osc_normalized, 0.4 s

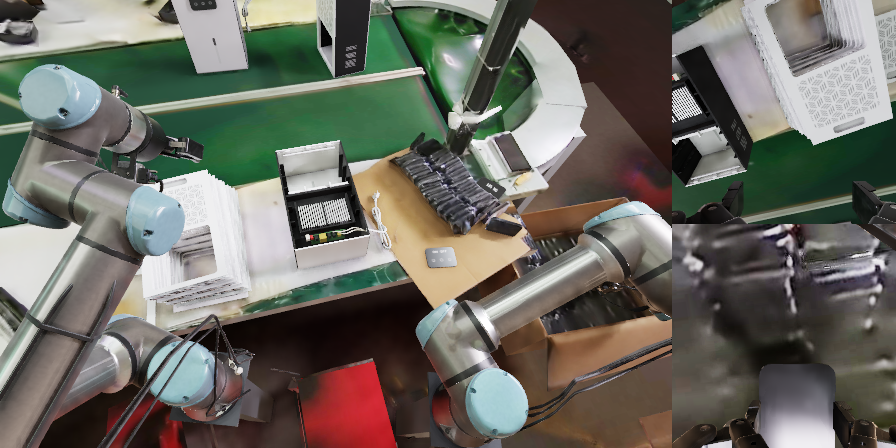R 481 -873 -239, 0 0 -100, 99 14 0, 61. L 376 360 412, 47 -1 -89, 2 100 0, 88. Camera -91 6 1000, 50 3 -87, 9 -100 1

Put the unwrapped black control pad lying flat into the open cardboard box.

[-0.002, 0.005, 0.001, 0.000, 0.000, 0.000, 0.51, 0.000, 0.000, 0.000, 0.000, 0.000, 0.000, -1.00]
